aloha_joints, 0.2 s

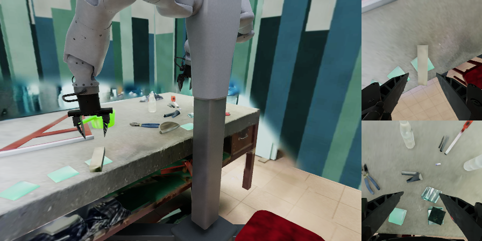R joints -24 -22 -7 -128 132 18 -66, 319 -188 177, 26 0 -97, 0 -100 0, 81. L joints -3 21 44 -110 -35 46 -29, 150 457 104, 0 0 -100, -50 -86 0, 63. Camera -546 720 384, 67 -67 -31, -71 -71 0
[-0.059, 0.373, 0.763, -1.925, -0.606, 0.805, -0.513, 0.76, -0.414, -0.390, -0.119, -2.237, 2.303, 0.323, -1.157, 0.99]

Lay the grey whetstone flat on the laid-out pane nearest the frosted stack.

done
